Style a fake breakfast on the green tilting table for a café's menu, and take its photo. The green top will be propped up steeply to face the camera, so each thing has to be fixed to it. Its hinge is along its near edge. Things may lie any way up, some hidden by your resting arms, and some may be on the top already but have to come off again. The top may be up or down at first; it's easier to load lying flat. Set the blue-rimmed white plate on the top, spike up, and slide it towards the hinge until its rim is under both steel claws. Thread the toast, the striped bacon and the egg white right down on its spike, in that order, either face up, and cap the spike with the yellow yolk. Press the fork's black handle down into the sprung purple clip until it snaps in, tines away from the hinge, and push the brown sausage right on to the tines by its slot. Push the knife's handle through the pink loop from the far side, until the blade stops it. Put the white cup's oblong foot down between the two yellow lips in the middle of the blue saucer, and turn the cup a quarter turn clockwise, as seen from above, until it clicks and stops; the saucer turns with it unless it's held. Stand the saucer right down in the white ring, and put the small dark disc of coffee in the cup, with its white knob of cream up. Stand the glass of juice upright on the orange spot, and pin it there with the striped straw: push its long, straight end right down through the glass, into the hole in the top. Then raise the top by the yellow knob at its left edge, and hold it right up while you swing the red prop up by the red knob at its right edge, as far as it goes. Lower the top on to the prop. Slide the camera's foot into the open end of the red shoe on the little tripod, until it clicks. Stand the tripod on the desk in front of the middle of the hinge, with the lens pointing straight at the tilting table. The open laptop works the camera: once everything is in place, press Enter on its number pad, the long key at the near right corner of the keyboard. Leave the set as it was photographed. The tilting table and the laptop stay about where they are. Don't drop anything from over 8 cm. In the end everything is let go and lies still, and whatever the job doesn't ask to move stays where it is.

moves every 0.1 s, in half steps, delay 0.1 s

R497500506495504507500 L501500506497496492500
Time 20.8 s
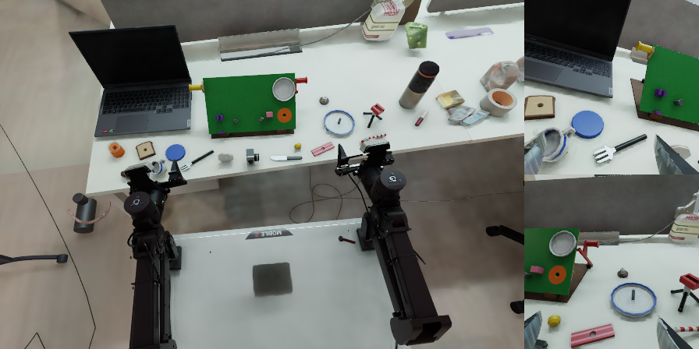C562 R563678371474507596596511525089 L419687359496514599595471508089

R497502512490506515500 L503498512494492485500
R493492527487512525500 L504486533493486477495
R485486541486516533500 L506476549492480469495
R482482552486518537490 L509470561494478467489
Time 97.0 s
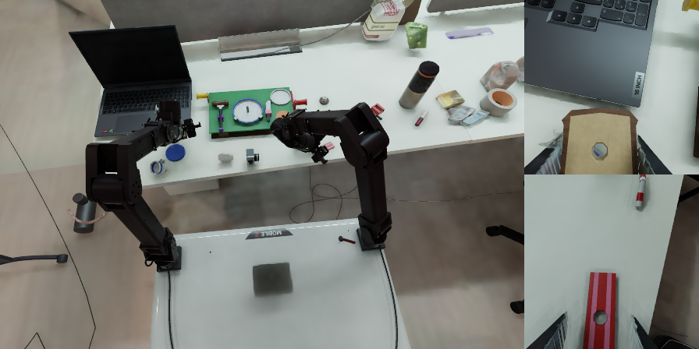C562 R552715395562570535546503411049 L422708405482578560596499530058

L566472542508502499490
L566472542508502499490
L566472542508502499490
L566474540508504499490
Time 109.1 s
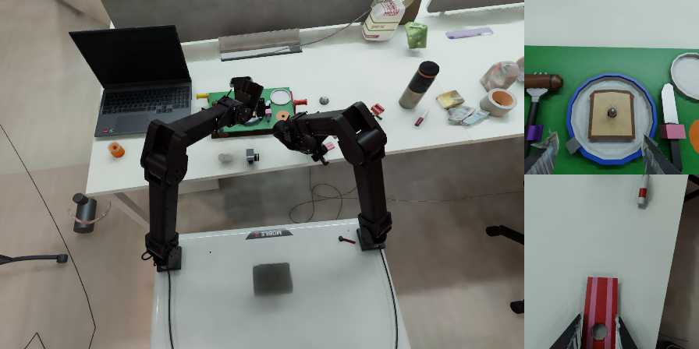C562 R554719396564569535546502411026 L478696421496568573600497509068

R496504500 L484484450508502503500
R496504500 L483478440510502503505
R496504500 L485478442510502501505
R494482501500496504490 L483484440508502501500
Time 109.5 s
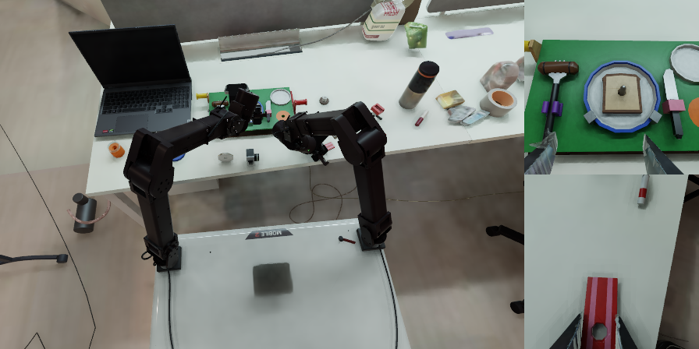C562 R554719396564569535546502411026 L474693410495565576600498508073

R490460501500492504490 L481488437508502501500
R472446513500478502490 L481490437510502501500
R461438526503466494490 L483490438510502501500
R450446532503462492490 L483494438508502501500
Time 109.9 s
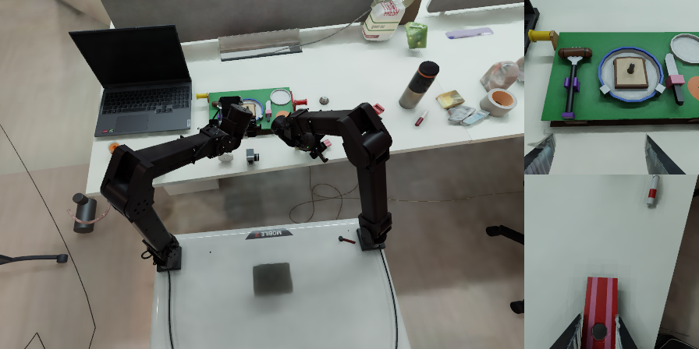C562 R548714398556573540554504416026 L470691397496560580600498506073

R445452538503462492490 L481496437508502501500
R445456542505466491490 L486502450506500501500
R445460542505468491490 L490502465506500501500
R443466540505468491490 L491506475
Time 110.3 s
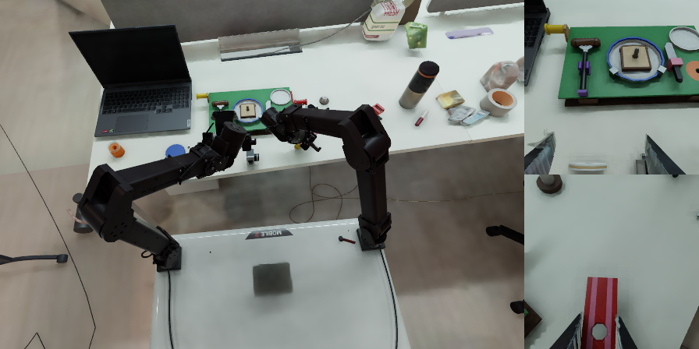C562 R535708404545573551571505430026 L467690386497557582600498505073

R443466540505468491490 L492506479504500500500
R441466541505470493490 L494508479
R441468539503470492490 L494510479
R439470539503470492490 L494512481504500500500
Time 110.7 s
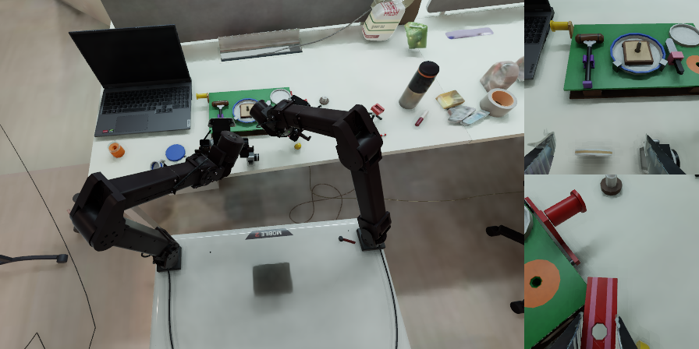C562 R522705411535572560583505444026 L465691382497555583600498504073

R439470537503470492490 L494516483
R439468537505470495490 L496516485
R437468537505472495490 L495516487504500500500
R439470537505474495490 L495520487
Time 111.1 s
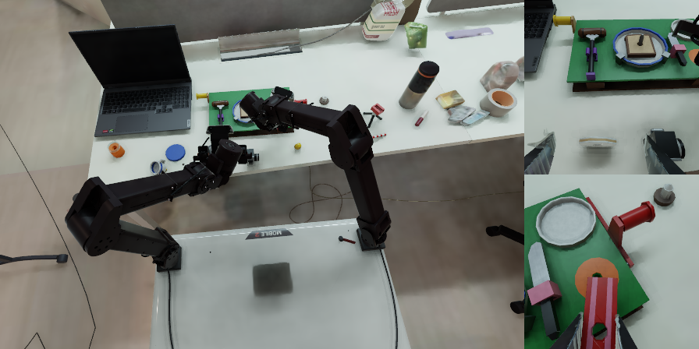C562 R509701418524572566592505461026 L464694378497553585600498504073

R446472532503474494490 L497522490
R461474526505480495490 L497522494504500502500
R472476519505484495490 L496524496
R478480516505488495490 L498526500
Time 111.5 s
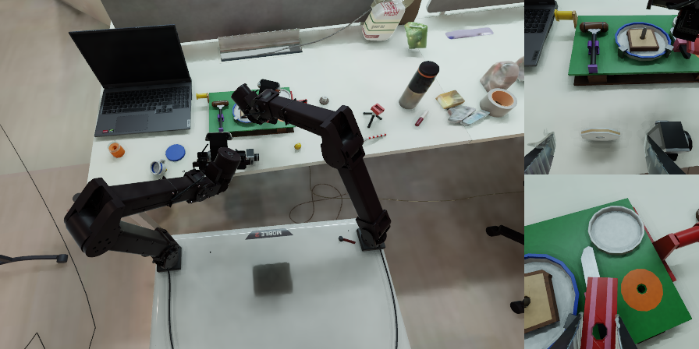C562 R499700423515572568596505473026 L463698376497551586600498505073

R480480516504490496490 L500526500
R480480516504490496490 L500526502502502502500
R480480514504490496490 L500528502
R480480514504490496490 L500526504
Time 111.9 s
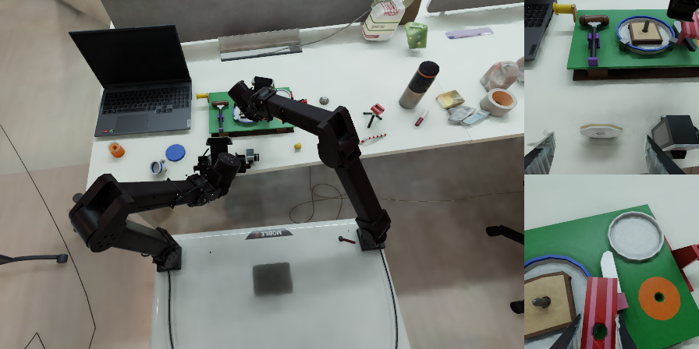C562 R495699425511572569598504480026 L463702376497550586600498504073

R480478514506490497490 L499526506
R478480514506488497490 L502518504
R478480516504488496490 L502510502
R478480516504488496490 L502506500
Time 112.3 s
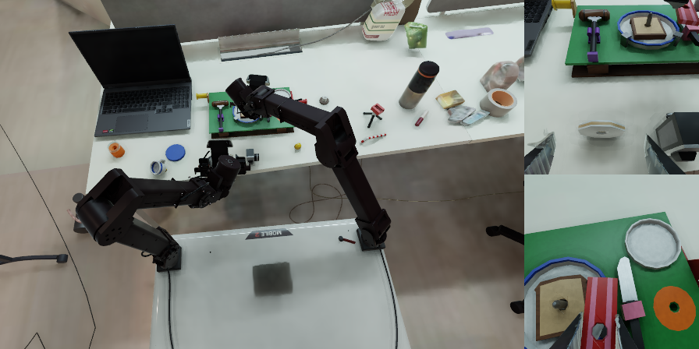C562 R490698427506572570599505487026 L463705377497550587600498504073

R480482514504490496490 L502508500
R482484514504490496490 L502508500
R482484514504488496490 L502508500
R482484514506488497490 L502506498
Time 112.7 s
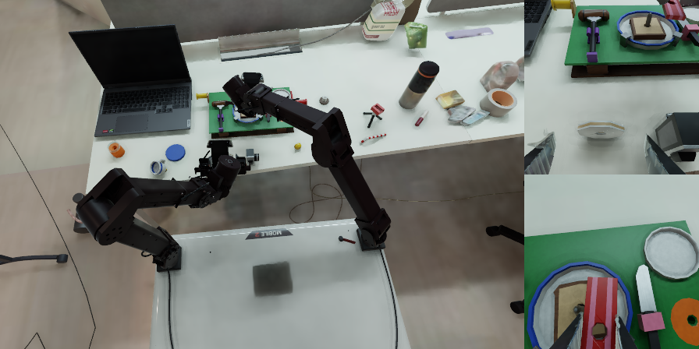C562 R486698429501572569600504495026 L463705377497550586600499504073

R482484516506488499490
R488484513506492499490
R491486511506492499490
R490488513506492499490
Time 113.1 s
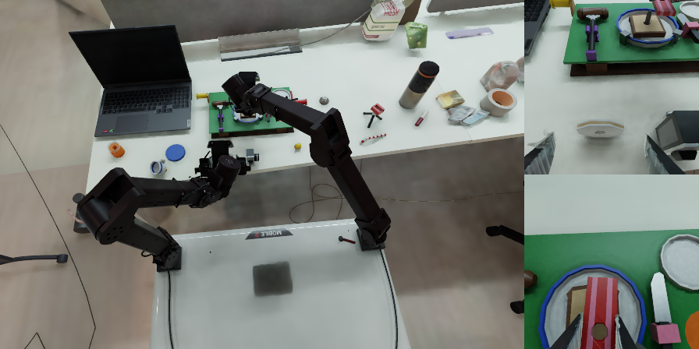C562 R483698430496572570600505502026 L463705377497550586600499504073

R490492513504492498490
R495496509504492496490
R495494509506492497490
R495494509506492499490
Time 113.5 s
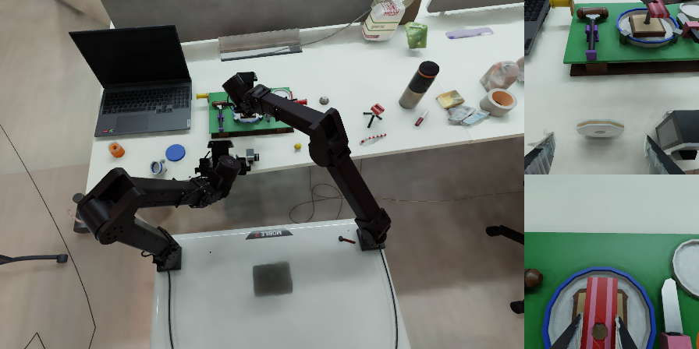C562 R481701431492572569600504508026 L463705377497551586600499504073

R497488508506494499490
R501484506506498499490
R503480506506500499490
R504478504506502499490
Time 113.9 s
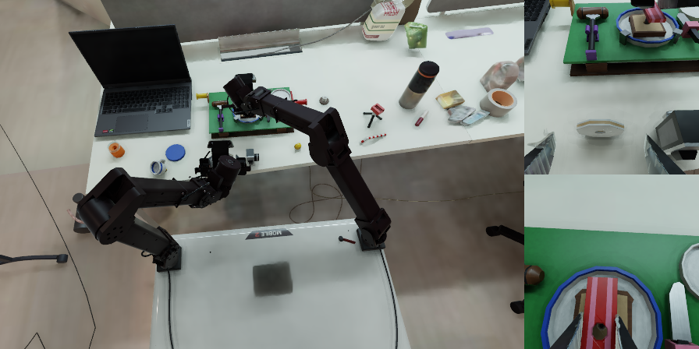C562 R480702431490572569599504511026 L463705377497551586600499504073

R504478504506502499490
R504478504506502499490
R504480504
R502482504
R500488502
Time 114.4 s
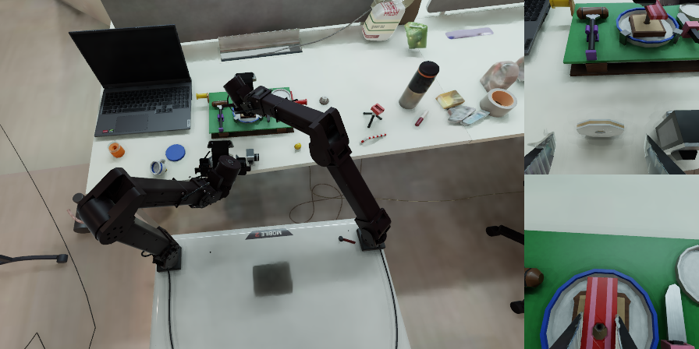C562 R481701432491571570599503510026 L463705377497551586600499504073

R500494500
hold
hold
hold
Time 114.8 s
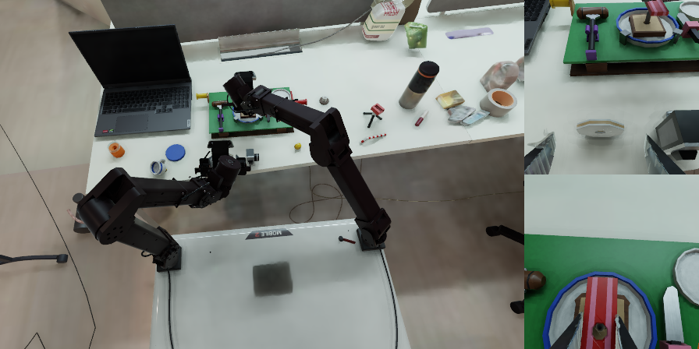C562 R481700432491570571599503510026 L463705377497551586600499504073

hold
R500504500502500498490
R498506502505500495490
R498512500
R498518500
R500522500
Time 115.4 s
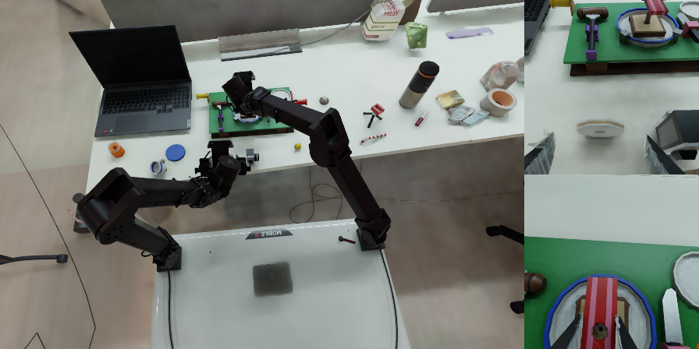C562 R480700432492568573599501510026 L463705377497551586600499504073

R500522500
R502528500
R502528500
R502528500
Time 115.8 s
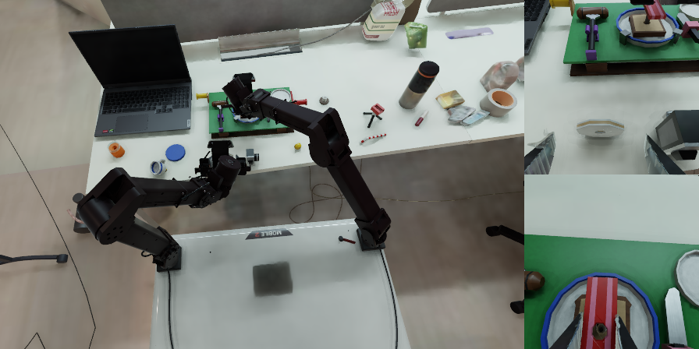C562 R480701432492568573599501510026 L463705377497551586600499504073

R502528500
R502526500
R502528500
R502530500
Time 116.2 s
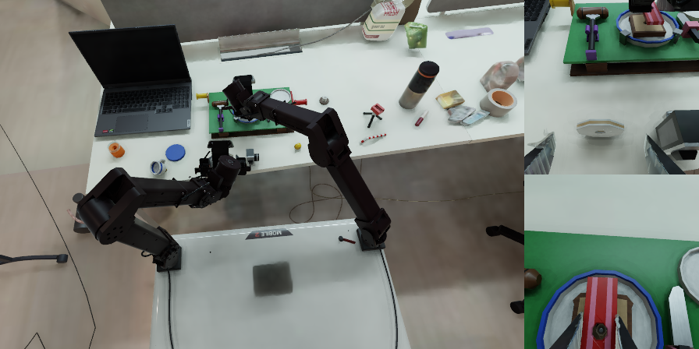C562 R480703432491568573599502510026 L463705377497551586600499504073

R502528500
R502528500
R502528500
R502528500
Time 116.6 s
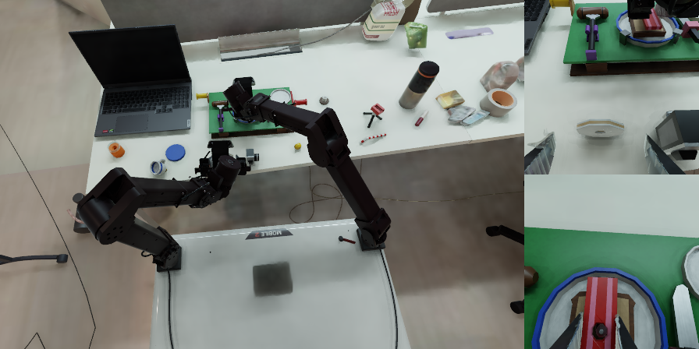C562 R480706432491568573599502510026 L463705377497551586600499504073

R502522500
R502518500
R502516500
R502516500
R502516500
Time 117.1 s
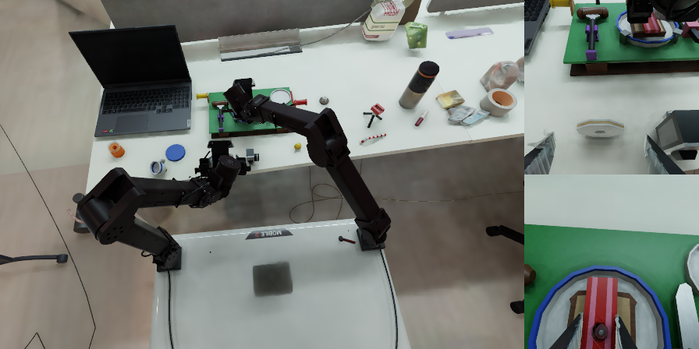C562 R480707432492568573599501510026 L463705377497551586600499504073

R502512500
R502506500
hold
hold
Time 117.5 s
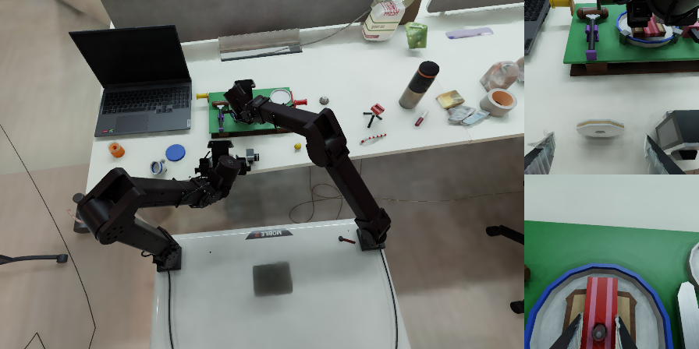C562 R480708432492569572600501510026 L463705377497551586600499504073

hold
R500502500498500500514 L497508506
R500502498498500500511 L497516510502500500500
R501482488498500500509 L498518514
R501460478 L500516516
R512448463500494500500 L502516514
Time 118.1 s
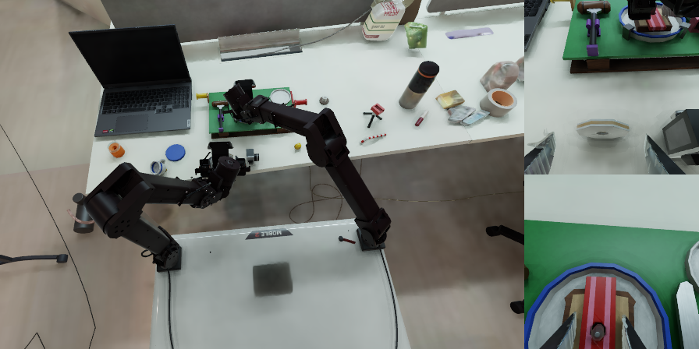C562 R481707430493570571599500510036 L462710379497551586600500504073

R523442456504490502500 L502516514
R537458458505488505500 L502516514
R543474457505486505500 L502516514
R549486459504486504507 L502516514
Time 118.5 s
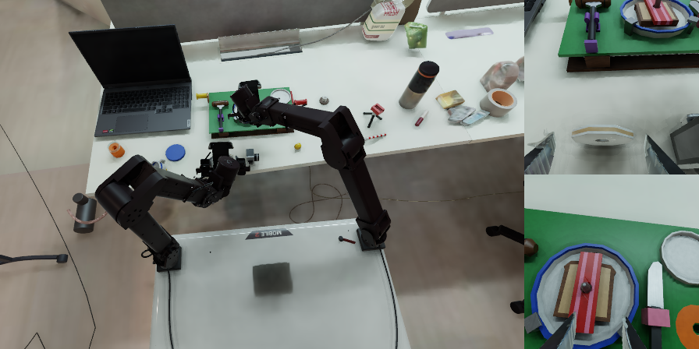C562 R489701420488569571599500517036 L462714381497551586600500504073

R549490461505488505507 L502516514
R549492463505488505506 L503508510
R547494463505488505500 L505502507
R549494463505488505505 L505498505
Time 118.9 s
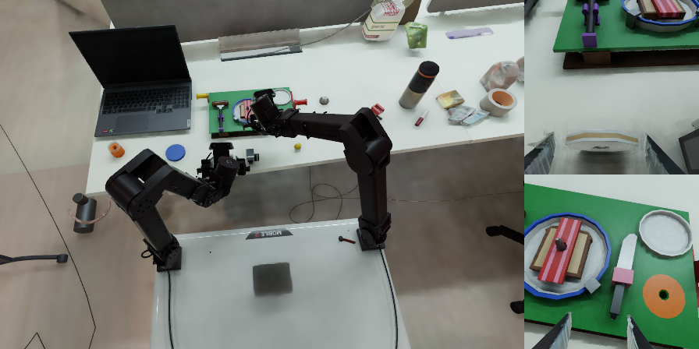C562 R500702412482569571597500524044 L461716383497550586600500504073

R549496461505488505500 L504498504
R547496463505488505500 L504496504502502498460
R544496465505488505500 L504496502502502498460
R531494473504490504500 L504496502502502498460
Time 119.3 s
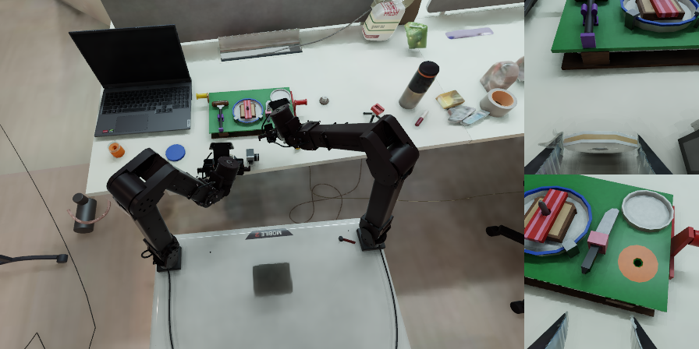C562 R511703403477567570595501531048 L462716383497550586600499504053

R522494482504492502500 L502498502502502500460
R516496486504494502500 L502498502502502500460
R516496488504494502500 L500498500500500500460
R514496487502494502500 L500480500500502502490
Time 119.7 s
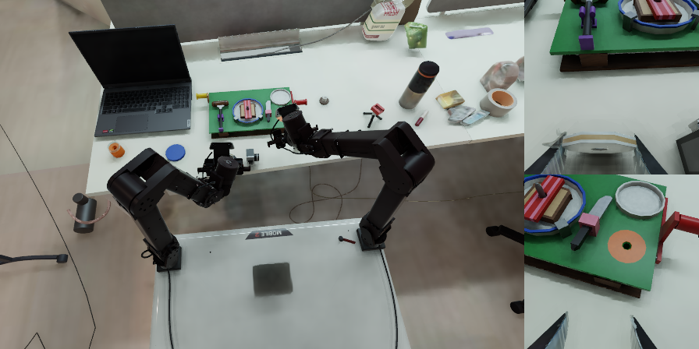C562 R515704399474566570594501534048 L462716383498550587600499503053

R514496487502494502500 L500462500499504506490
R514496487502496502500 L502456504496510518490
R516498488502496502500 L502464504491516529490
R516498488504494502500 L501472506488522537490
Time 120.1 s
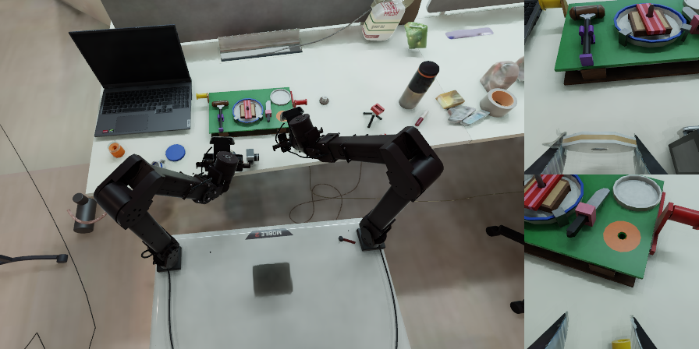C562 R519704396472566569593501536048 L463708384498551586600508497053

R514498487504494502500 L503474508487524539490
R513498489502494502500 L505476513489524539490
R513498489502494504500 L505478513489526539490
R514500487502494502500 L506480515490526537490
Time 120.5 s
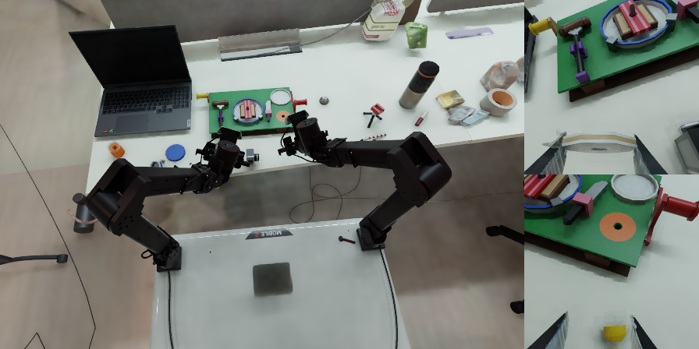C562 R523705393470566569592501539048 L464703387498556583593530481053

R514502487504494502500 L506482517492528537490
R513504489504494502500 L508484519492528537490
R513504491502492502500 L508488521492528537490
R511506493502492502500 L510488521492528537490
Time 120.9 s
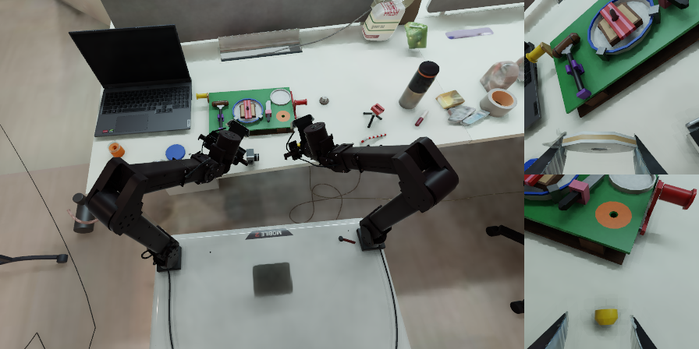C562 R526707391468565568591501542048 L466698392499560580580549464053

R507510495504492502500 L510490521492528537490
R502516500504492502500 L509490523492528535490
R498516504504494502500 L509492523492530535490
R496510504 L511492523492530535490
